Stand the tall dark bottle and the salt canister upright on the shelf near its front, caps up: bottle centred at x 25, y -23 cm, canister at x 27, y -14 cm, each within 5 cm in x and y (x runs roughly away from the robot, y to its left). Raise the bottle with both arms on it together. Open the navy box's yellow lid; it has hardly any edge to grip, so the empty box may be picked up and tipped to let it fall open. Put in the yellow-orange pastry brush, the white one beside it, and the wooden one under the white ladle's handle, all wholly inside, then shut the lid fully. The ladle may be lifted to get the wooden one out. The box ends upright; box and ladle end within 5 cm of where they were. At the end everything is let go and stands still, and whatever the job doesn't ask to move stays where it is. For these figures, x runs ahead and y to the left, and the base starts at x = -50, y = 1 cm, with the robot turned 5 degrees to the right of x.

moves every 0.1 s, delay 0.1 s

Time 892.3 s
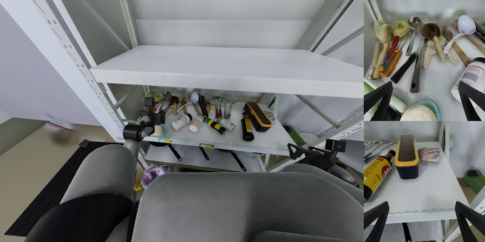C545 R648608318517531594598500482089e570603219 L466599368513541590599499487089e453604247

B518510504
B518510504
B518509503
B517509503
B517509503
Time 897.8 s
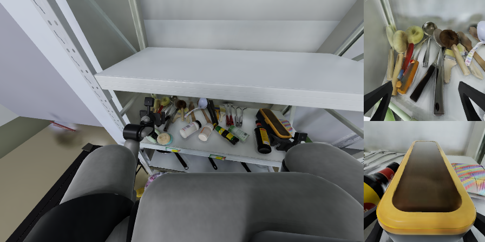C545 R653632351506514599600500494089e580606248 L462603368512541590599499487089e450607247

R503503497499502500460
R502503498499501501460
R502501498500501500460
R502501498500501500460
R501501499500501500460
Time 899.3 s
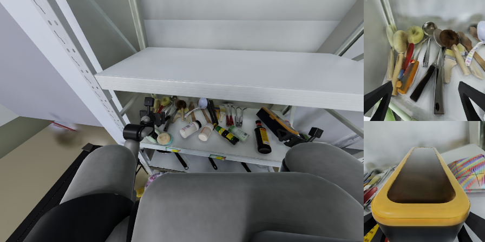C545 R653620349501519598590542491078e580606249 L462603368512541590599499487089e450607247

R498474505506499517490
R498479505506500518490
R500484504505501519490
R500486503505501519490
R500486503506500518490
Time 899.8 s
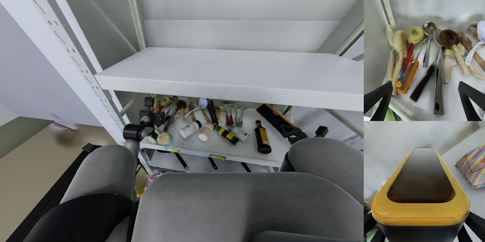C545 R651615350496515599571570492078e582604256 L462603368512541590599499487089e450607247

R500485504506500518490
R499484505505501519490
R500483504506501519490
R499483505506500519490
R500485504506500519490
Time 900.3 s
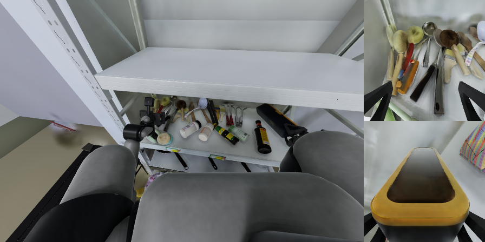C545 R650614350493510599543590494078e583600264 L462603368512541590599499487089e450607247

R500485504506501519490
R500484505506501518490
R499483505506500518490
R498483506507500519490
R500483505507501519490
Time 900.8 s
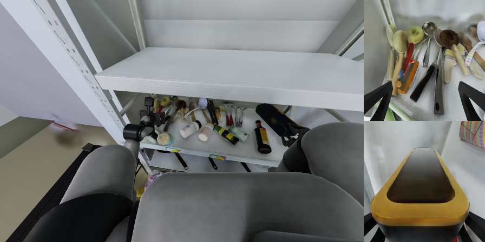C545 R650613349491507599514599494078e584595273 L462603368512541590599499487089e450607247

R499484505506501519490
R499484506506501519490
R500486504505500519490
R503486501505501511490
R505485502504501502490
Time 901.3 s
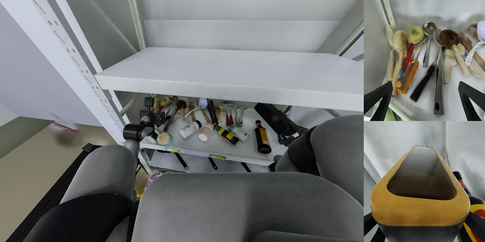C545 R648612350491501600478598497078e587588279 L462603368512541590599499487089e450607247

R505486501504501499490
R504487501504501499490
R503488501504501499490
R503489502503501499490
R502491502503501499490
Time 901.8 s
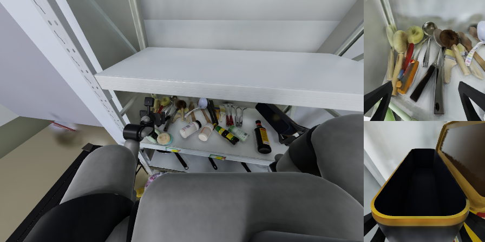C545 R649611350491500600479598498078e587588280 L462603368512541590599499487089e450607247

R502493501
R501497500
hold
hold
R501500500500500495490
R501501499499500491490
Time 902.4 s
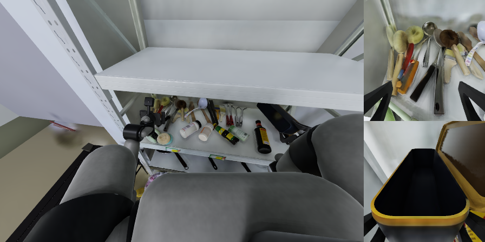C545 R650607351493496600481598503078e587589278 L462603368512541590599499487089e450607247

R500505499497500485490
R501509497496500482490
R501509497496500481490
R504510495496501481490e505517462
R503508496496500480490e506513463
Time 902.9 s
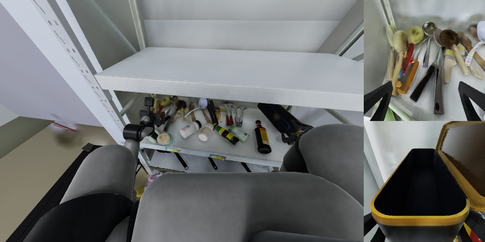C545 R650609351493501600511599500078e586597267 L462603368512541590599499487089e450607247

R502507495496500481490
R503507496496500480490
R503506497497500480490
R501507499497500480490
R503507498497501480490
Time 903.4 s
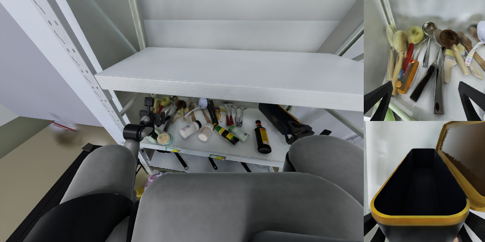C545 R651610350494506600544590498078e588601254 L462603368512541590599499487089e450607247

R503506498496500480490
R502505498496500480490
R502504499497500480490
R502505498497500480490
R502507498497500480490
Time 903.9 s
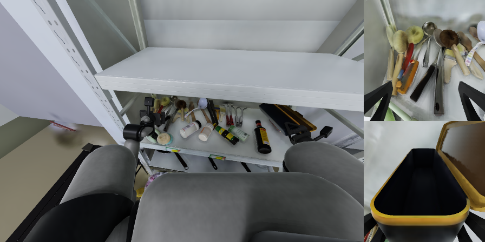C545 R652611350497510599571570494078e589602246 L462603368512541590599499487089e450607247

R502506498497500480490
R502507499497500480490
R502508499497500479490
R502511499498500479490
R501514499498500480490
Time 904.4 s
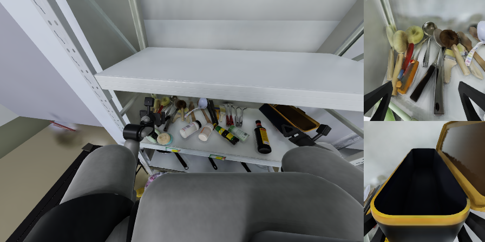C545 R653614350502513599590542493078e589602241 L462603368512541590599499487089e450607247

R502515498497501480490
R503516497497501480490
R504516497497501479490
R505518497497501480490
R504527498497501486490
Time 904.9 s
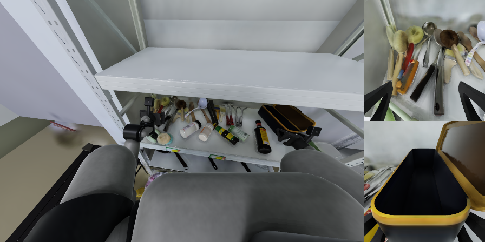C545 R653620350505514599599509494078e589602238 L462603368512541590599499487089e450607247

R504536497498502491490
R504531498498502494490
R504518499499502497490
R503515499
R502512499
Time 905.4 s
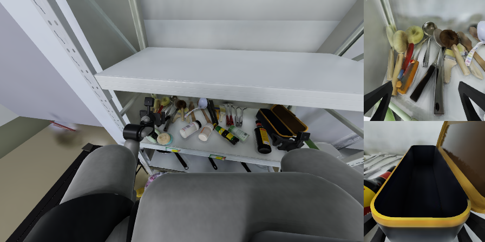C545 R653630351507513599600501493078e589603240 L462603368512541590599499487089e450607247

R501510498
R501509497498501499514
R501509497498501499512
R501508497498501499512
R501506498
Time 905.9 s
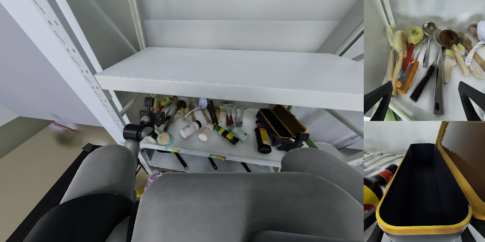C545 R654631350507514599600501493088e589603241 L462603368512541590599499487089e450607247

R500505499
R500505499
R501504499
R500500487
R499499476
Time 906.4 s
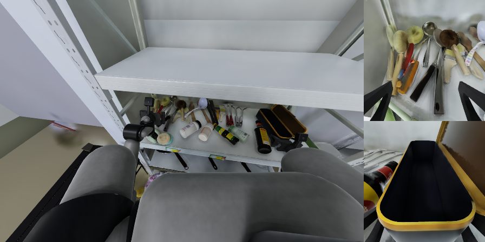C545 R653632350507515599600500493089e588603238 L462603368512541590599499487089e450607247

R496499464
R498500459
R495500464
R495481471492499502500
R495461476486499502500
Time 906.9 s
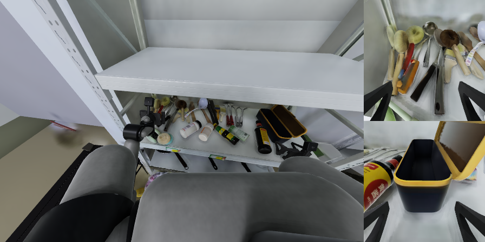C546 R651626332508520598600502492089e584598226 L462598368513541590599499487089e449602246

R487445487483499500500e503488476
R478452496481499501500e506491490
R482473500489499501500
R494492500497499500500
R502501498
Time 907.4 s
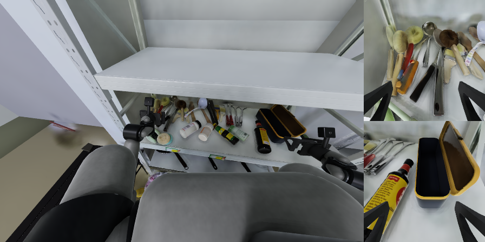C545 R647611330507540592600499493089e586599219 L462603368512541590599499487089e450607247

R500501498
R500501498
hold
hold
hold
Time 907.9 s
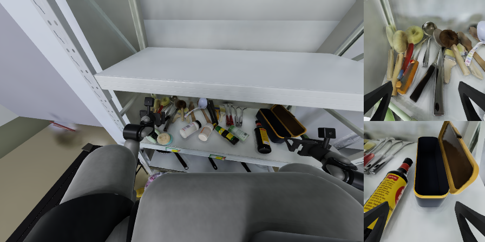C545 R647612330507540591600500493089e586599219 L462603368512541590599499487089e450607247

hold
hold
R490501510498501501460
R481501519496502501460
R472499529496502501460
R473494532497502500475
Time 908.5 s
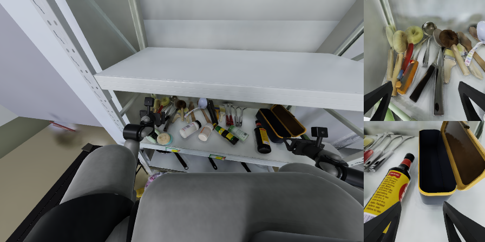C545 R641614334509546589599502489040e586600222 L462603368512541590599499487089e450607247

R474495531496502500491
R486495518
R486494519498502499500
R481498523496503499500
R471495532496502500500
